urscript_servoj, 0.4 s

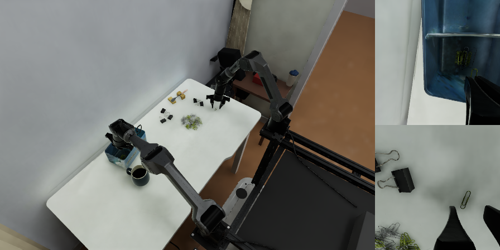R joints -14 138 -73 4 28 41, 382 -383 34, 4 2 -100, -86 -51 -5, 41. L joints -6 155 -141 2 62 70, 580 230 121, 27 -3 -96, -94 -22 -25, 5. Camera -98 575 1120, 38 -51 -77, -80 -60 0
servoj([-0.2465, 2.4061, -1.2665, 0.0735, 0.4913, 0.7104]) # right
rq_move(150) # right
servoj([-0.1105, 2.7104, -2.4579, 0.0292, 1.0829, 1.2135]) # left
rq_move(241) # left

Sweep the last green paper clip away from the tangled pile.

servoj([-0.2461, 2.4622, -1.2906, 0.0756, 0.4636, 0.5263]) # right
rq_move(148) # right
rq_move(255) # left
